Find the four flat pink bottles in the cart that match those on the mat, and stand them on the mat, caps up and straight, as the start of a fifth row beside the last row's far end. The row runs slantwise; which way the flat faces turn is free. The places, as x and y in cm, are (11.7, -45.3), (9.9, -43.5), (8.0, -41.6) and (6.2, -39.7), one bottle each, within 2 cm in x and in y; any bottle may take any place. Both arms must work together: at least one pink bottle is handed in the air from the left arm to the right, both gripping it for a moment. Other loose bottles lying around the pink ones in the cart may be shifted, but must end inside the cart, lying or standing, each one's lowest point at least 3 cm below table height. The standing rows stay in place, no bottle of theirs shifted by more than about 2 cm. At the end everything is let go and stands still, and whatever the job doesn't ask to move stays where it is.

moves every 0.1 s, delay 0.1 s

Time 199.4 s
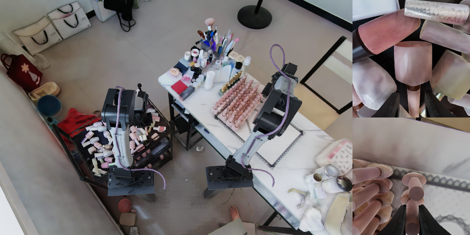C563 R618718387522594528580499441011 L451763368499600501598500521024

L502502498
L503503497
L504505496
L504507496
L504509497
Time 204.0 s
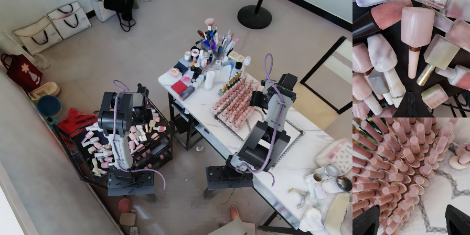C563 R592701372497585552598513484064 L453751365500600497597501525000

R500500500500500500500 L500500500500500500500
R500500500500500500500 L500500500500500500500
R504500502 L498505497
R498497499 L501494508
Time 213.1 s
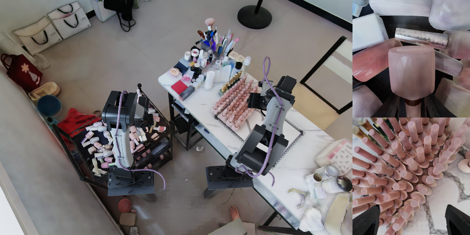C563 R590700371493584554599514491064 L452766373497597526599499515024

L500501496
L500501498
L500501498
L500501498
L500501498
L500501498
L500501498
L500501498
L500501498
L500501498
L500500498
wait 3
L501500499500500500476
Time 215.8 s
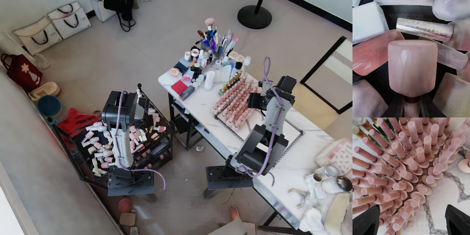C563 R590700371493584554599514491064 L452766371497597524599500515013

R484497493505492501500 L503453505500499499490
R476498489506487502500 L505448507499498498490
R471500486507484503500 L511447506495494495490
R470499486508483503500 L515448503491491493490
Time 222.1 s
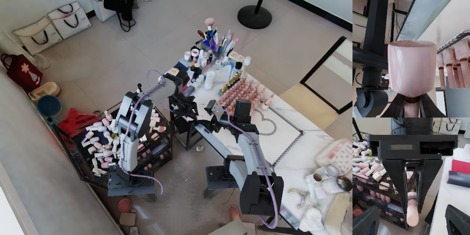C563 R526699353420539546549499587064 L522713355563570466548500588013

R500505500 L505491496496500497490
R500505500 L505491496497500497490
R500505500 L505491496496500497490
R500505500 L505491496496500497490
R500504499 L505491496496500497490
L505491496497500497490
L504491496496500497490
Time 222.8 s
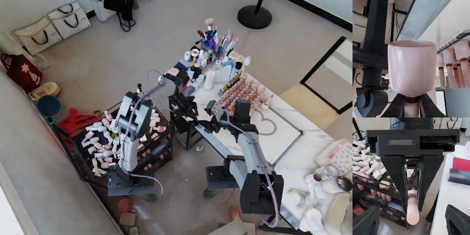C563 R526700353420540545549500587064 L522713355563570466548500588013

L504492496497500497490
L504492497497499498490
L504493497497499498490
L503493497497500498490
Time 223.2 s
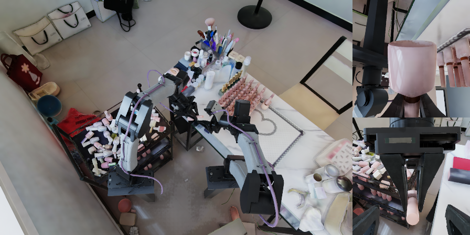C563 R526701353420540545549500587064 L523712355563569465548500588013

R500500500499500500460 L503493497498500498490
R500500500500500500460 L503493497498500498490
R500499500500500500460 L503493497498500498490
R500499500500500500476 L503493497498500498490
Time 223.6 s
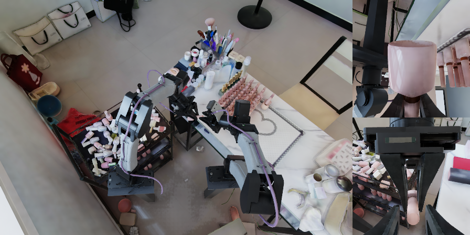C563 R526701353420540545549500587025 L523712355563569465547501588013

R500500500500500500487 L503493497498500498490
R500500500499500501490 L503493497498500498490
R500499500500500501490 L503493498498500498490
R500499500500500501490 L503493498
L503493498
L503493498
L503493498
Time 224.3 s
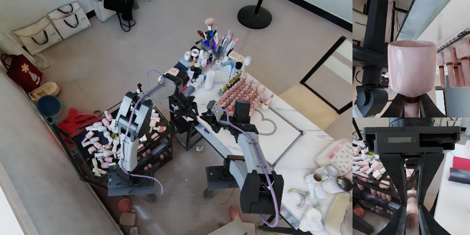C563 R527701353420540545549500587011 L522712355563569465547501588013

L503494498
L504494498498500497490
L504495498498500497490
L504495498498500497490
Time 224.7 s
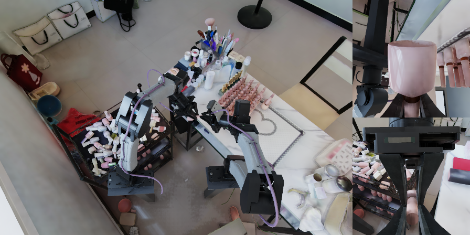C563 R526700353420540545549500587011 L522712355563570465547501588013

L504495498498500497490
L504495498498500497490
L503495498499500497514
L503494498499500497509
L497491501500501499508
R500498500 L486494507504502504500
R503492500499502499490 L471500510508504509500
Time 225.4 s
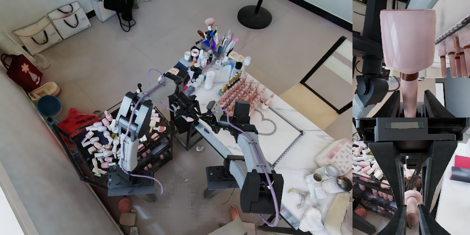C563 R526702353420540544549502587011 L525708354567564462548502588023

R506488500498505499490 L459508510511506512500
R514475499496511498490 L448520509512508515500
R523463500494517498490 L441527508514509517500
R530458501491522498490 L439531506516510517500
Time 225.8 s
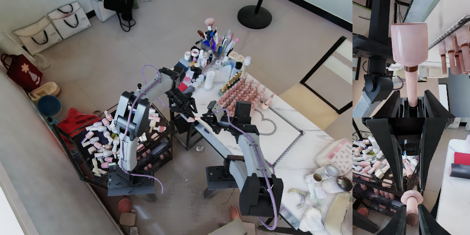C563 R528699352423542547553504585011 L518706356564567462551500586023

R533463499487524498490 L436533503516511518500
R523481496487518499490 L449526501514510515500
R528491499486518499490 L449524502514510515500
R535497503485520499490 L447525502515511516500
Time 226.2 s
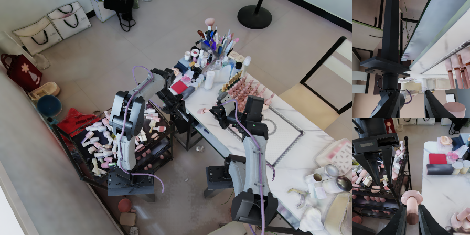C563 R537687353434546559569506572011 L506712356557574464556497583023

R530495505489516499490 L452522502513509515500
R532494508491516498490 L450523503513510516500
R534496509491517498490 L448524504514510516500
R531495508493516498490 L452523502512509515500
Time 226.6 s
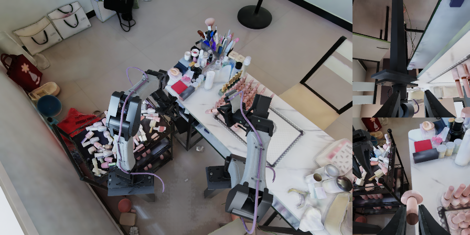C563 R546687355445554564580514558011 L497715356552579466560495580023

R535494511493517497490 L448524503513510516500
R538494511492518497490 L446524505515511516500
R534493510493516498490 L451522504513510515500
R536493512493517497490 L448522505514510516500
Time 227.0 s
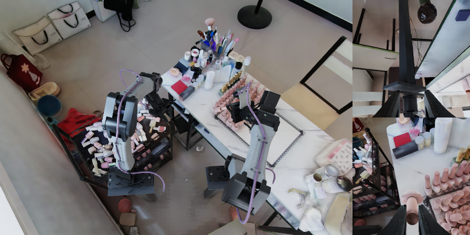C563 R556687359457560567589517542011 L488720356546583468564494577023

R538495512491519497490 L446524506514511516500
R534493510493517497490 L451522504513511516500
R538491511493518497490 L448522505513511516500
R542493511492520497490 L445523505514512517500
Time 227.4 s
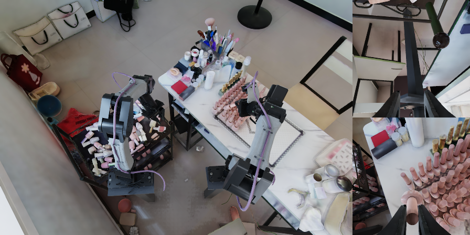C563 R566688363468567567595519526011 L479724356540587472568492573023

R536493510493517497490 L450520504512510516500
R538493510493519497490 L447521504512511517500
R541493511492520496490 L445522505513512518500
R537492510494518496490 L450519503511511517500
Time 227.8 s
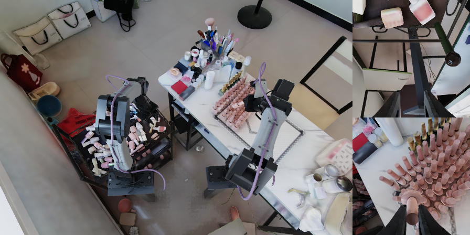C563 R574688366478572565597519512011 L471728356535590476571491569023

R541493511493519496490 L446520504512511518500
R543493510492521496490 L444520505512512518500
R538491509493518496490 L449518503511510517500
R541492509493520496490 L447519503511510518500
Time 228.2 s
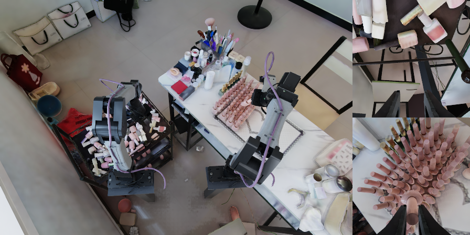C563 R585687370490578562598518494011 L461732356529594480576490565023

R543493508491522496490 L447521503512511518500
R538493507493519497490 L452519502510510518500
R539498507492521496490 L453525503511511519500
R539504504490523496490 L455531504511512520500
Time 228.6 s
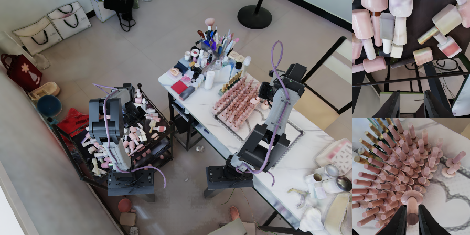C563 R595687375502583556596514476011 L452737356524596485579490561023

R538515504489526496490 L456539503512512520500
R535526502488527495490 L457543504512511521500
R527532500490525495490 L461538505511510519500
R522535499491522495490 L466530506508508518500
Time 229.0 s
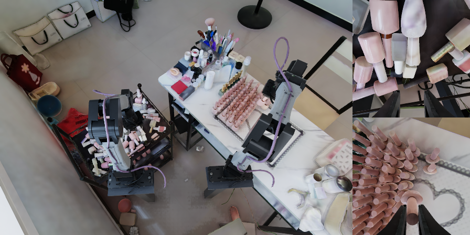C563 R605693377515589544588509453011 L446747356516598493584490553023

R518529499493518495490 L468521506507506517500
R517521502497513495490 L471514504505504516500
R516515504499509495490 L473511499503503515500
R514513505500506495490 L474510496501502514500
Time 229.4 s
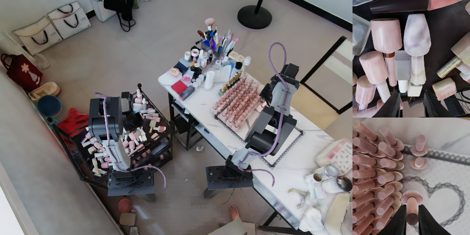C563 R608704376521592534581504441011 L444751358512599499587490549023

R512511505500505496490 L475510495500502513500
R511509504500504496490 L475509494499502513500
R510507503500504496490 L475509493499502513500
R509506503499503496490 L476509493499502513500
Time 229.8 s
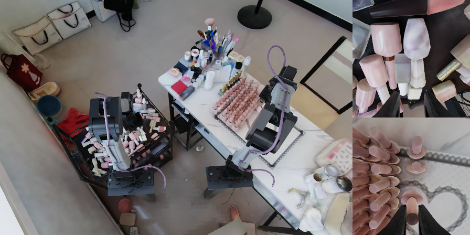C563 R610708377523591534579503439011 L444751359512599500587490548023

R509507502499503497490 L476508493499502513500
R508508502499503497490 L476508493499502513500
R507507502499502497490 L476508493499502513500
R507504501499502497490 L476508493499502513500
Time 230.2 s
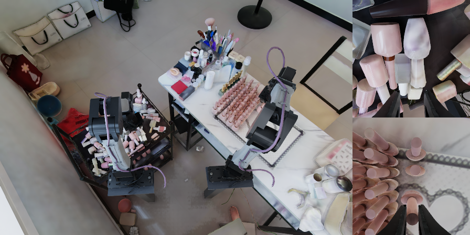C563 R611710378523591533579503438011 L444751359512599500587490548023

R507501501499502497490 L476508493499502513500
R506500500499502497490 L478508494499501513500
R506500500499502497490 L481506496500501511500
R506500499499502497490 L485503499500501509500
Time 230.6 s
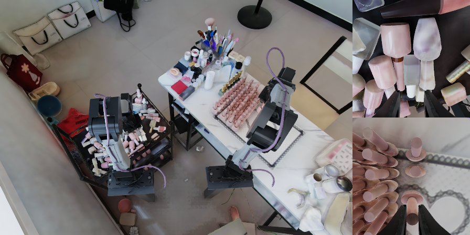C563 R611711378523591534578503438011 L442753357508600499588493547023

R506500499499502497490 L487501500500500508500
R506500499499502497490 L488501500500500507500
R506500499499502497490 L488501500500500507500
R506500499499502497490 L489500500500500507500
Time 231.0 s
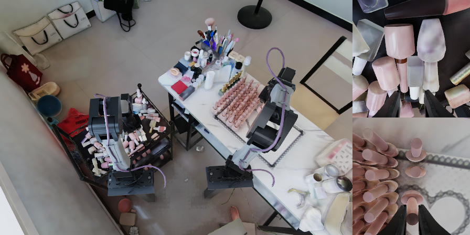C563 R611711379523591534578503438011 L441753357506600499588495547023

R506500499499502497490 L489501500500500507500
R506500499499502497490 L489501499500500507500
R506500499499502497490 L489500499500500507500
R505499499499502497490 L489501499500500507500
R505499499499502497490 L489501499500500507500
R506499499499502497490 L489501499499500506500
R505499499499502497490 L490500499499500506500
R505499499499502497490 L490500498499499506500
R506499499499502497490 L490500499499499506500
R506499499499502497490 L490500499499499506500
R506499499499502497490 L490500499500500506500
R506499499499502497490 L490500499499499506500
R506499499499502497490 L490500499499499506500
R505499499499502498490 L490500499499499506500
R503499499 L490500499499500506500
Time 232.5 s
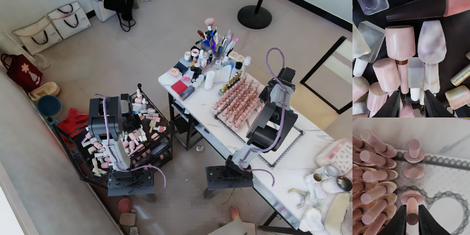C563 R611711379525591534578502438011 L440754357506600499588495547023

R502499500 L490500499500499506500
L491500499500499506500
L492500499500500505500
L492500499500500505500
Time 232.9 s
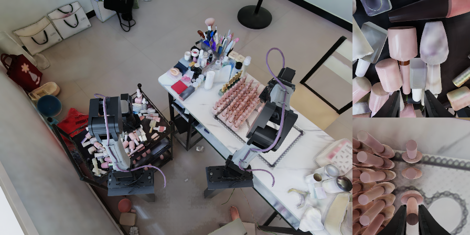C563 R612711378526591533578501437011 L440754357505600499588496547023

L493500499500500505500
L493500499500500505500
L493500499500499505500
L493500499500500504500
R501498501 L493500499500500504500
R501499502 L493503499500499504477
R502500503500501499490 L493505499500499504477
R502502504500502499490 L493508498500499504492
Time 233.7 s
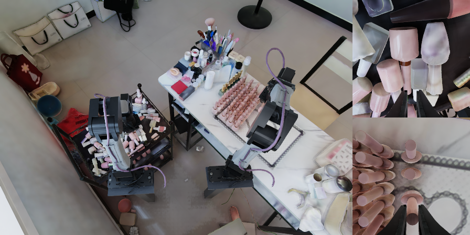C563 R612711378526591532577500437011 L439754357504600499588497547004

R502502505500503499490 L493510497499499504500
R501501506 L493509498500498504500
R502500507501502498490 L493508500500498504500
R502500507501502498490 L493509500501498504500
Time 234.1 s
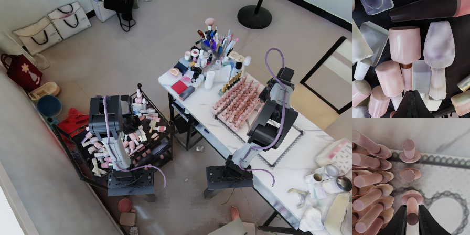C563 R612713379527591530576499435011 L439756356504600498588497547000

R503500507501502498490 L493508500500498504500
R503500506 L493509499500498504500
R503500506 L493509500500499504500
R502500505 L493507500501499504500
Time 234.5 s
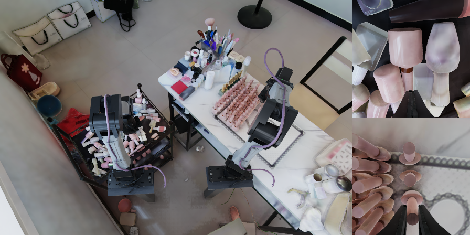C563 R613714380528591529575499433011 L439759356504600498588497547000

R502500505 L493508500501499504500
R501500505 L493509500501499504500
R501501504 L494508500500499504500
R501501504 L494508500500499504500
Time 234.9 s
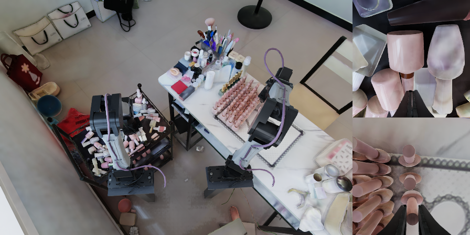C563 R613715380528591530574499433011 L439761356504600498588497547000

R501502504 L494508500500499504500
R500502503 L494506500501499504500
R500501502 L494504499500499504500
R500501502 L494502499500499504500
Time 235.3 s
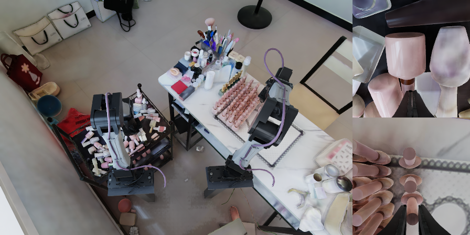C563 R614715381529591530574499433011 L439763356504600498588497547000

L494501500500499504500
L494501500500499504500
L494501500500499504500
L494501500500499504500
L494501500500499504500
L494501500500499504500
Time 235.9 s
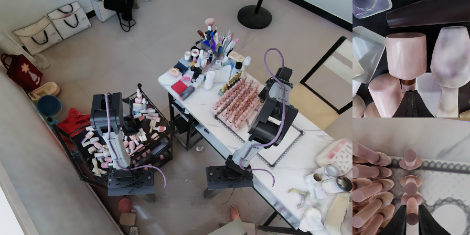C563 R614715381529591531574499433011 L439763356504600498588498547000

R499501499 L496501500500499503500
R499502499 L498500499
R499502499 L499500499
R499502499
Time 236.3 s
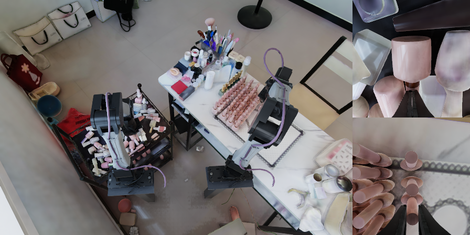C563 R614715382529590531574499433011 L438763356501600499588500548000

R499502498
R499501498
R499501498
R499501498
R499502498
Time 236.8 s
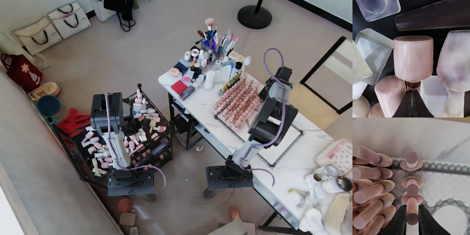C563 R614715382529590531574499433011 L437763356501600498588500548000

R499501498
R499501498
R499502498
R499501498
R499502498
R499501498
R499502498
R499501498 L500500501500500500525
R499502498 L500500501500500500525
R499502498 L500500500500500500518
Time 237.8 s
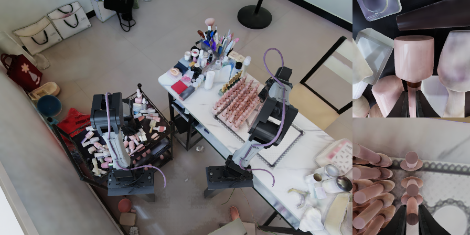C563 R614715382529590531574499433011 L437763356501600498588500548015

R499501498
R499501498
R499501498
R499502498 L500503500
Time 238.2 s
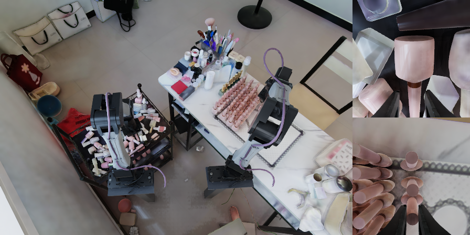C563 R614715382529590531574499433011 L437763356501600498588500548024

R499501498 L501506501
R499502498 L501505501
R499501498 L501508500
R499501498 L501509500
R499502498 L501508500
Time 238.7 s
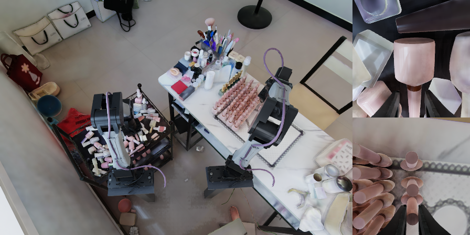C563 R614715382529590531574499433011 L437764356500600499587500548024

R499501498 L501509500
R499501498 L501509500
R499502498 L501508499
R499502498 L502506499
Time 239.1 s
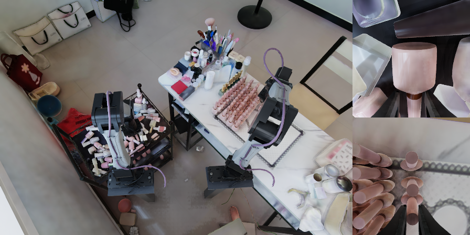C563 R614715382529590531574499433011 L437767357500600499587500549024

R499501498 L502504498
R499502498 L502503498
R499501498 L502503498
R499501498 L502503498
R499501498 L502503498
R499501498 L502503498
R499501498 L501503498
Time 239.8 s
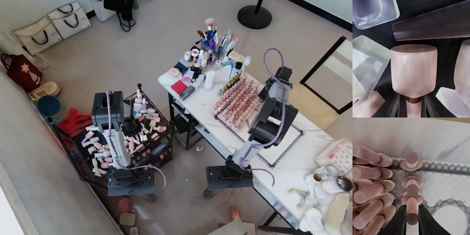C563 R614715382529590531574499433011 L437767357500600499587500549024

R499502498 L501502498
R499501498
R499501499
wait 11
R499499499500500500540 L500500499500500500476
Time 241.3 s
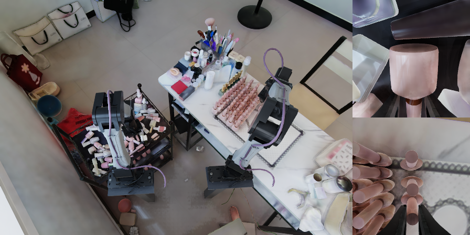C563 R614715382529591531574499433011 L437768357500600499587500549024

R499498499500501500540 L500500499500500500476
R499486498500500500540 L500500500500500500487
R499473498500500499515 L500500500500500500487
R495458497502498499509 L500500499500500500487
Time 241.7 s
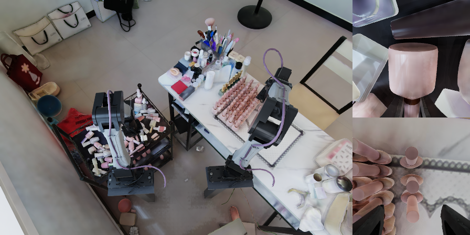C563 R613715381528591529574498433059 L437768357500600499587500549014

R492446498505495499500
R491453497506495499500
R482464493508489500500 L500495500
R473476490509483501500 L500490500
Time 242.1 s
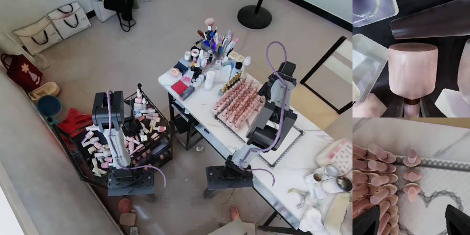C563 R611704379529590532576499434064 L437768357500600498587500549014

R463484487510477502500 L500478500
R460485488513474502500 L500467500
R461485492515472502500 L501454503
R461485494516471502500 L502448505501499499490
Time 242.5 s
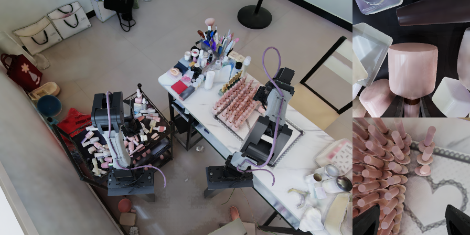C563 R601701373520589542586505449064 L438764355501600496587501549014

R463485496516472502500 L507447506499497497490
R466485496516474501500 L512447505496495495490
R472486498514478501500 L514454502495495495490
R473486499514479501500 L519454498493494493490
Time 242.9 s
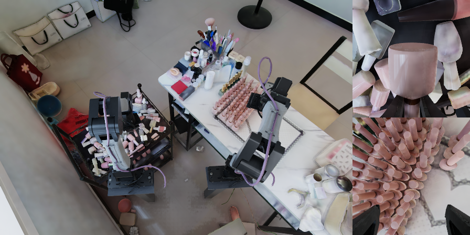C563 R591700369507584553595511470064 L439751357502600496587500550014

R473486498513480501500 L522454496492492492490
R473487496513480501500 L523452497492491491490
R471486495514479501500 L530454497492491491490
R469487493514478502500 L536458495492490490490
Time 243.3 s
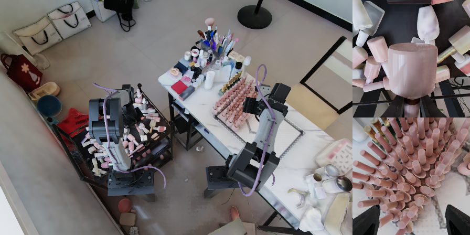C563 R584699366496580561598515487064 L444741358508599489584499555014

R470489493512479502500 L537463493492490491490
R469489493512480503500 L541468493492490490490
R469489492512480503500 L543472495492489490490
R468489490512480503500 L546475496492489490490
